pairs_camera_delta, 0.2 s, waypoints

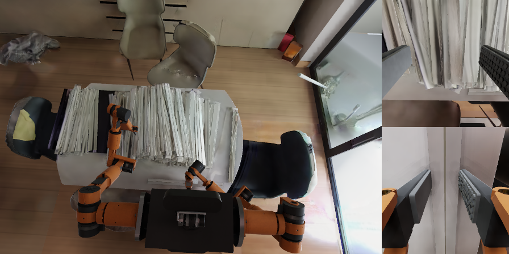R -13 373 1412, -2 37 93, -6 93 -37, 31. L -379 39 1311, -1 39 92, 100 5 -1, 73. Camera 1463, 2 -38 -93

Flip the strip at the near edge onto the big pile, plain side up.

R: position x=+1 y=-6 z=-12 rotation rx=+0.0 ry=+0.0 rz=-0.1 grip=-7 | L: position x=+8 y=+0 z=-4 rotation rx=+0.1 ry=+0.0 rz=+0.1 grip=-30
